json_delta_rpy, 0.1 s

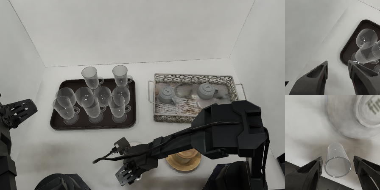R 79 38 46, 0 -3 -100, 54 -84 3, 50. L 232 424 292, 61 36 -71, 51 -86 0, 30. Camera -105 34 832, 58 -4 -81, -7 -100 0

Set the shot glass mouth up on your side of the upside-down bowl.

{"right": {"position": {"x": 1.4, "y": -2.2, "z": 14.3}, "rotation": {"roll": 0.0, "pitch": 0.0, "yaw": -0.1}, "grip": 0.75}, "left": {"grip": 0.46}}
